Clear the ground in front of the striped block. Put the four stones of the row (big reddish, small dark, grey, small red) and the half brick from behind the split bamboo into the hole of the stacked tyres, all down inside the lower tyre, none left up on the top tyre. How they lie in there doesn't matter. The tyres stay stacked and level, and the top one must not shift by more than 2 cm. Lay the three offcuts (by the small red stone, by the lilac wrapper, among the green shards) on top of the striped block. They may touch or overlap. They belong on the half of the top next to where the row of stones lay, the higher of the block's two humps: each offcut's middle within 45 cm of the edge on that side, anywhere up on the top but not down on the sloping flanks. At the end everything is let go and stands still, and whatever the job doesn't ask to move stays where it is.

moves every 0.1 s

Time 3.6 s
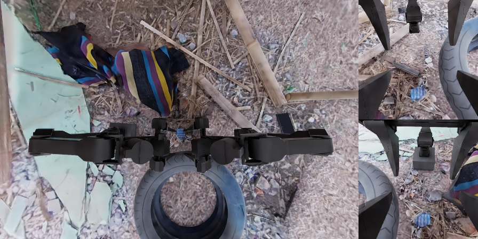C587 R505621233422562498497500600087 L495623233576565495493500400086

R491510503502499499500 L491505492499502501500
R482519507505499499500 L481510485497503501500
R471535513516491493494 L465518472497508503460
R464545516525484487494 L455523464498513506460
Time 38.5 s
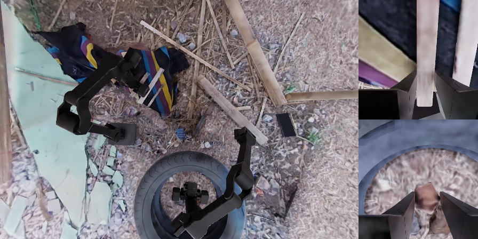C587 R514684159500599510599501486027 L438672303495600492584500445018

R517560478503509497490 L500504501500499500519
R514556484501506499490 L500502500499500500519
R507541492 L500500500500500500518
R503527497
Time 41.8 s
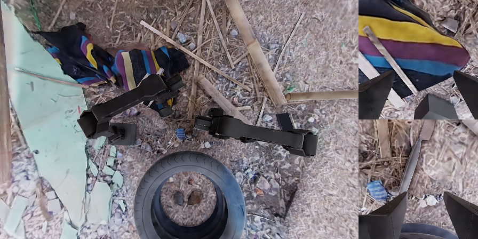C587 R544666252505600502599496484046 L477663282490599502535505406077

R532522565 L546520475499528505500
R536523563500498501500 L544526476498527507500
R545524556 L536537479497526508500
R551524551 L528545483497525509500
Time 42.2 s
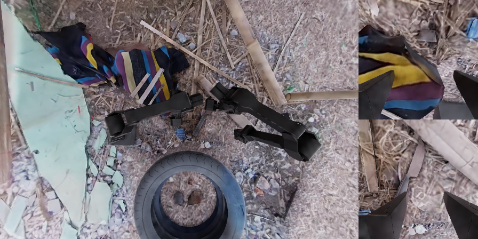C587 R561675275503600500599498486046 L493676272481598504497503400077

R557525542501499500500 L517552488497521507500
R561526536 L512555491498518505500
R565529529 L504551495499513503500
R565531525501499500500 L500547498499509502500
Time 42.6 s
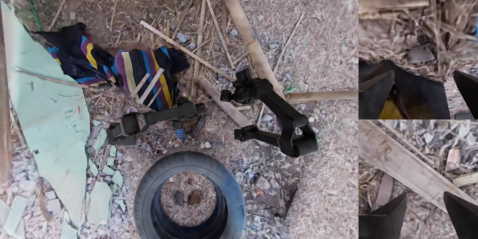C587 R585686289501600500599499486046 L496697269476597506475499403077

R557539518 L497534500499503501500
R548545514 L496523501
R527542508 L498510501
R510535504 L500503501
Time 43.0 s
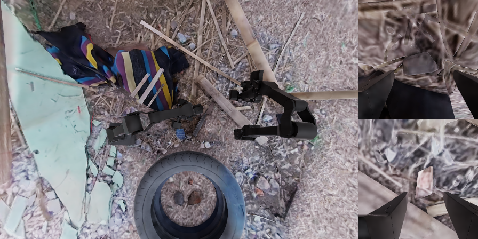C587 R601701293500600501599500487046 L495705269475597505473498404077

R501519501
R501506499
hold
hold
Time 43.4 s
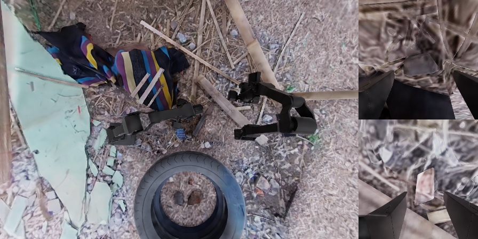C587 R601706293500600500599500487046 L495705270476597505473499404077

hold
hold
R499502501 L500501501
R500504502500500499500 L500501501501499499500
R500504502 L500502502501498498500
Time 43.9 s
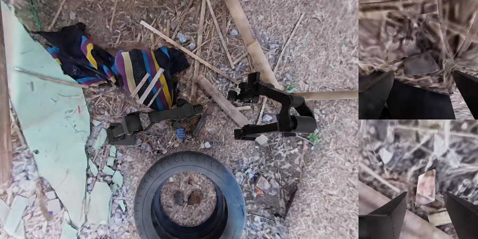C587 R601706293500600501599500487046 L495705270476597505474499404077

R500502501 L498502501
R501503500 L499502500
R500504500 L498504500
R500504500 L498505500
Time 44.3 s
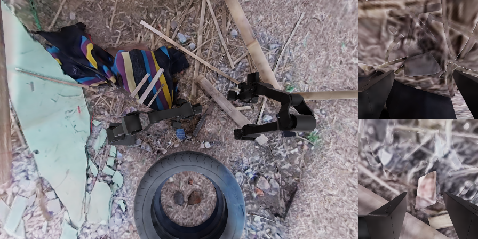C587 R601707293500600501599500487046 L495706270477597506475500403077

R500504500 L498505500
R500504499 L498505500
R500504500 L498504500
R500504500 L499504500
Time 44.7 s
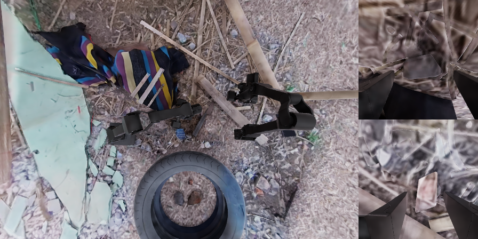C587 R601709293500600501599500487046 L494708270477597506475500403077

R500505500 L498505500
R501505500 L498505500
R501505499 L498505500
R500504499 L499505500
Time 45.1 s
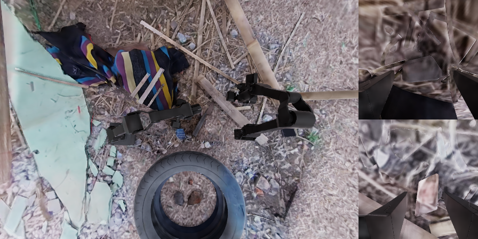C587 R601711293500600501599500487046 L494710270477597506475500403077

R500504499 L498505500
R500504500 L498505500
R500502500 L499503500
R500501500
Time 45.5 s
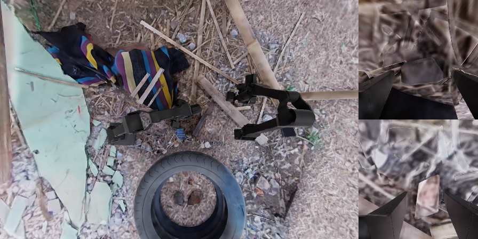C587 R601712293500600501599500487046 L494711270477597506475500403077

hold
hold
R501500500499501500460 L500501500500500501460
R501500500499501500460 L500500500500500501460
R502492501500501500469 L500491500500499500460
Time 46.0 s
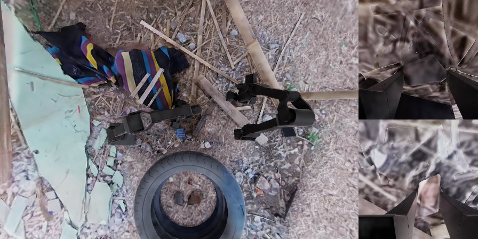C587 R601712293500600500599500487023 L493711269476597504475498403050

R503484501500500500478 L501483501501500499460
R506472504500500500478 L502472500500500500460
R509465504500500500478 L504465498500500500460
R509470505 L503469499
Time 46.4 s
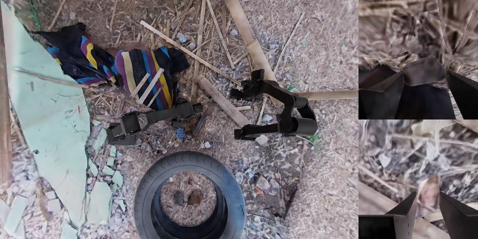C587 R603701295500600500599500486023 L495700270477597506475500403049

R507479504 L502478499
R504489503 L500490499
R501496500 L500496499
hold
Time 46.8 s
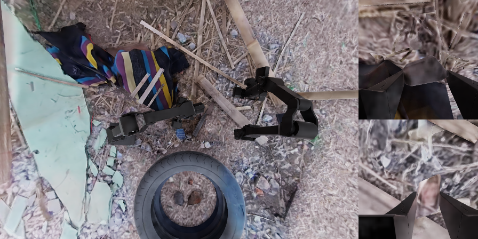C587 R605697296500600500599500486023 L496696270477597506475500403049

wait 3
R499488499 L500487498
R497477499 L501474497
R482462494501499500490 L504458480501503498490
R467453489502498501490 L505449465502505496490
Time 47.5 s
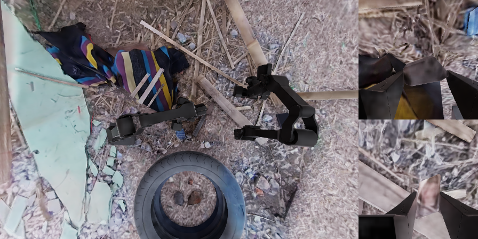C587 R600686294500600501599500488023 L496684265478597507473501404049

R452455483503498502490 L506451449503507493490
R446461479502498503490 L507456443503507491490
R441469475502497505490 L506461439502508489490
R439473474502497506490 L507463437502509487490
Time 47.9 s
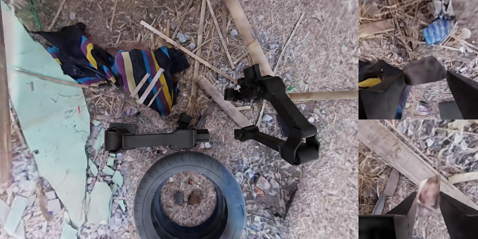C587 R579671286497600504600503492023 L499667242492599512463509408049

R440477468500496506490 L507465436501511486490
R441478464499496506490 L507467436499511486490
R447482456498496506490 L507470433497511487490
R451485450497496506490 L507473432497511488490
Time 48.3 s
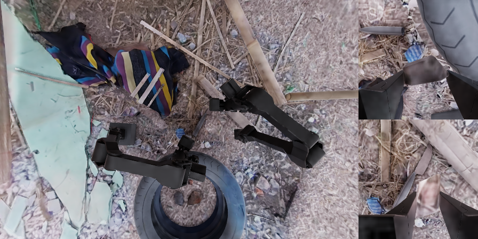C587 R556663271490599503599511497023 L502654215512599511451515414049

R459490442495497505490 L507482430497511490490
R465492438494498504490 L507489429497512492490
R475493437494498503490 L506504429497511495490
R482493439494498502490 L506514429497511496490
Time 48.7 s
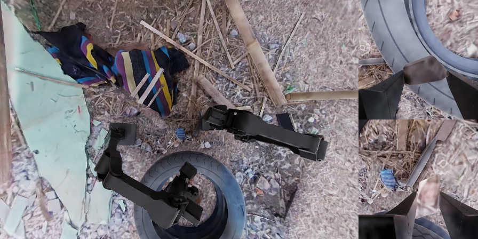C587 R543660247485599497599515500023 L504653187523597504440517422049

R488493454495499500490 L505530436498510498490
R492494467496500499490 L504542441499510500490
R497496485 L504552450501508501490
R499499495 L503557455502508502490
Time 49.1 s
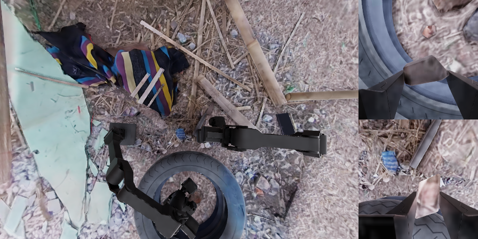C587 R540658236486599493599514499023 L504671165523597501430517431049

L503561463502507502490
L503563468502506502490
L502558478502504502490
L502551486502503502490
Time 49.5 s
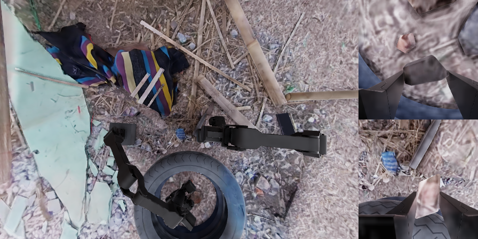C587 R540658236486599493599514499023 L505696154520598503425517436049

L501534493
L501522498
L501512499
L501510500
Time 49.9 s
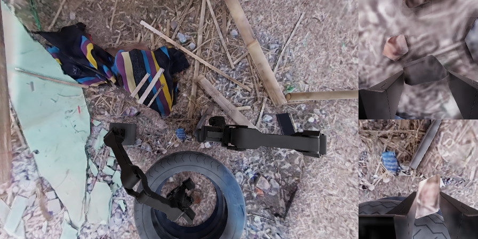C587 R540658236486599493599514499023 L505704153519598503424517437049

L500505500500500500520
L500502500500500500520
L500500499500500500519
hold
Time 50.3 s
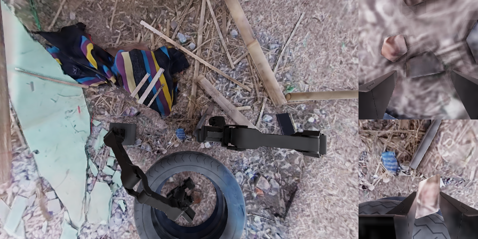C587 R540658236486599493599514499023 L505705153519598503424517437070

hold
hold
hold
L499489501
L499478501
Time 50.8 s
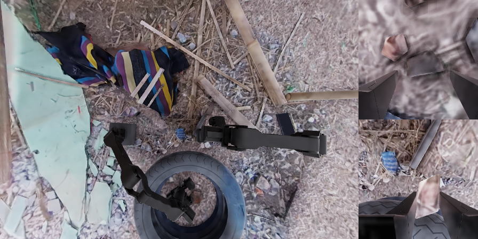C587 R540658236486599493599514499023 L505703153519598503424517437068

R498497487 L493458504499500500500
R495495475498499499490 L487444507498500501500
R491490454496498499490 L478439512497500502500
R489487441494498499490 L473439515497501502500
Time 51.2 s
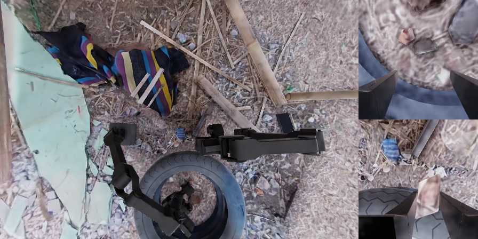C587 R537656223487599490599513502023 L499681157518598501424514437068

R487485431493498499490 L466444518497501502500
R487486431494498499490 L462447520497501502500
R487488430494496499490 L457453524497500503500
R488491430494496499490 L454457526496500503500
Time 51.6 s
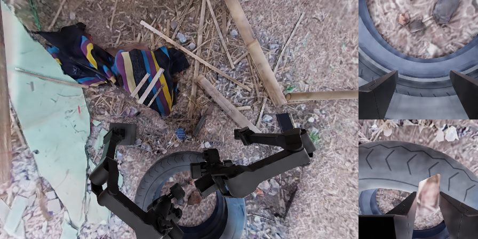C587 R532651196489598482599512505023 L484659165515599496423509437068

R488499430494496499490 L449468529496500503500
R490506429494496499490 L445477532496501503500
R491517432493496499490 L442487533496501503500
R492522433493496499490 L442493534497500503500
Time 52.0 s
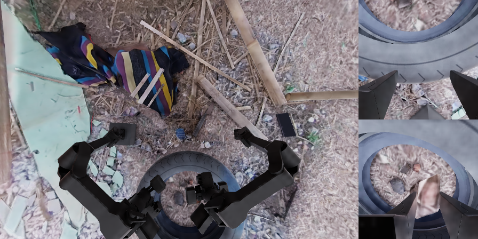C587 R528656168491596474599511509023 L462650178511599491423503437068

R493527435494495499490 L444498533498500503500
R493529435494496500490 L448500531498500502500
R494531436495496500490 L461500523
R495532437495496499490 L473500515
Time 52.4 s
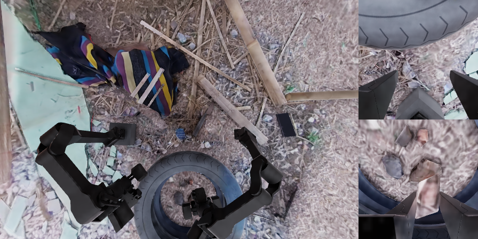C587 R525669142494594467598512515023 L444649189509599489423500437068

R496533438495496499490 L488500507
R496536439495497499490 L496500503
R496539441496497499490
R497541443496497499490
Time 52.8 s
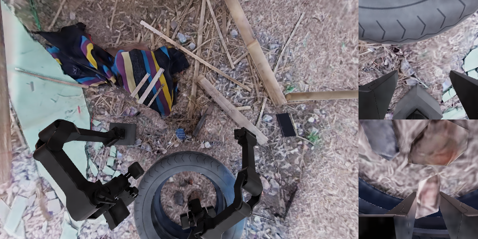C587 R524685119497592462598511519023 L442649190509599488423499436068

R498542456497498499490
R498542469
R499532484
R499521493
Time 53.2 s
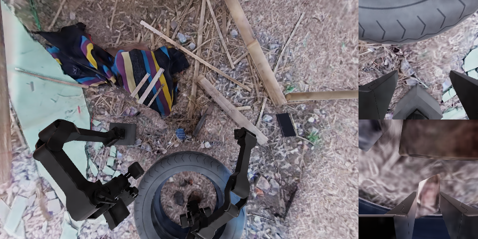C587 R524701108498592460597510520023 L442649190509599488423499436068

R499511498
R499508500
R499504500499499500520
R499501500499500500520
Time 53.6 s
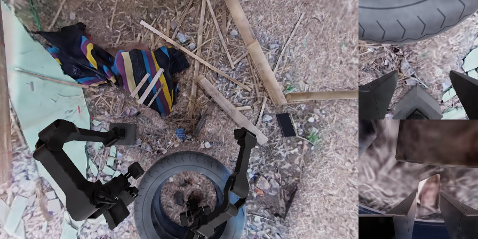C587 R523704108498591460597511520033 L442649190509599488423499436068

R499500500500500500518
hold
hold
hold
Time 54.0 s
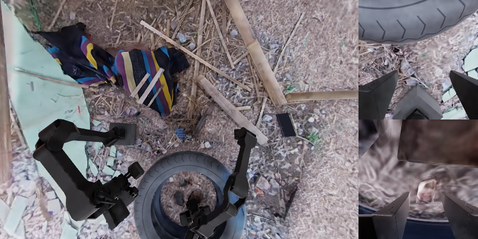C587 R523703108498591460597511520040 L442649190509599488423499436068

hold
R501487503
R501473505
R505456521502500501520
R510446535503501502520
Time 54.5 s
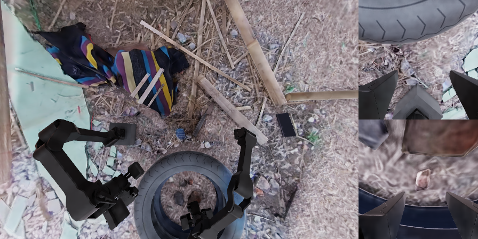C587 R525691113498592461597511520057 L442649190509599488423499436068

R515447550505501502508
R518453556506501502500
R519460561508501502500
R520462563508501502500
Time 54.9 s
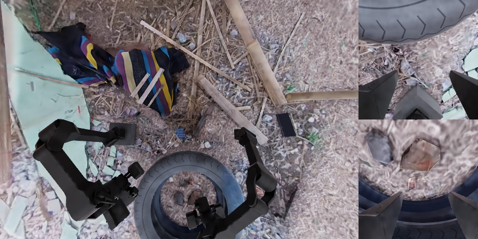C587 R532671135495595469597512520059 L442649190509599488423499436068

R521463564508500502500
R521464565508500502500
R522469566509501502500
R523472567508501502500
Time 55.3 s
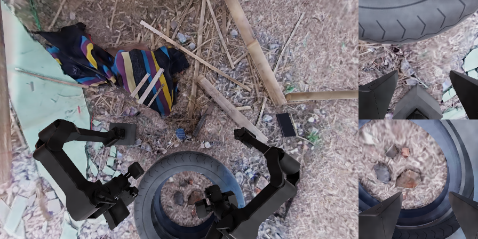C587 R539658157492597478597512521059 L442649190509599488423499436068

R525479569508501502500
R526485570507501501500
R526492569506501501500
R525496567505500501500
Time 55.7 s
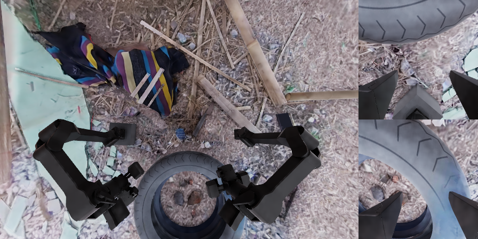C587 R551650188490599488597512521059 L442649190509599488423499436068

R519499550504500501500
R513500536
R506500517
R502500506
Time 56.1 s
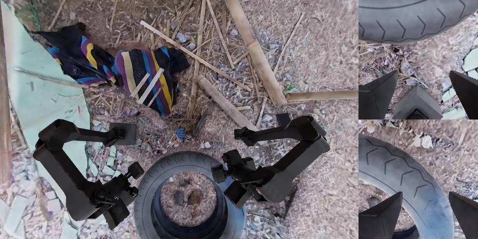C587 R555649200489599491597513522059 L442649190509599488423499436068

hold
hold
hold
hold
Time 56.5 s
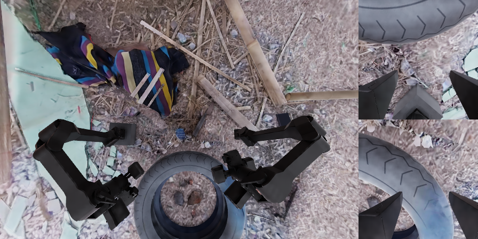C587 R555649200489599491597513522059 L442649190509599488423499436068

hold
hold
hold
hold
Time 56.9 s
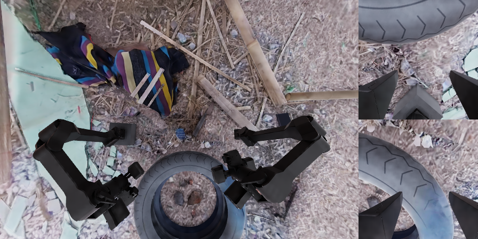C587 R555649200489599491597513522059 L442649190509599488423499436068

hold
hold
hold
hold
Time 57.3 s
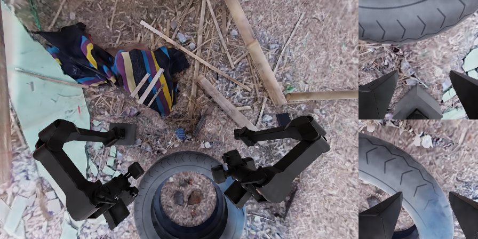C587 R555649200489599491597513522059 L442649190509599488423499436068

done
